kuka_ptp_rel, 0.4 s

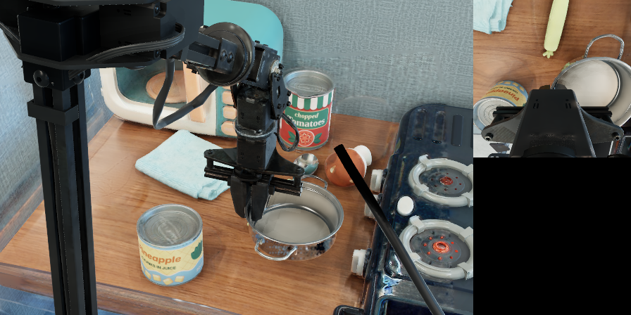R joints -5 8 25 2 56 -9, 295 -21 70, 1 1 -100, 4 -100 -1, 9. Camera -222 -189 536, 75 27 -60, 34 -94 0

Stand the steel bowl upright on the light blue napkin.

PTP_REL {A1 4.22, A2 6.43, A3 -10.74, A4 0.19, A5 3.14, A6 6.85}
GRIP(0.0)
